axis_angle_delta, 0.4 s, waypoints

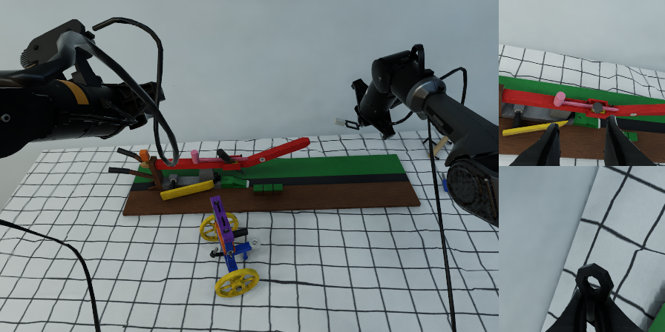R 599 -227 89, 50 -6 -86, -81 -37 -45, 5. L 358 188 308, 79 -22 -57, -2 -94 33, 24. Camera -9 26 550, 72 3 -70, 0 -100 -5

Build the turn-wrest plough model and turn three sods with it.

right position: -7.4 14.6 7.1; rotation: 0.87 -0.09 0.48 27.2; gripper: 0.2
left position: 5.1 -13.0 -3.7; rotation: -0.70 0.70 0.12 18.6; gripper: 2.8
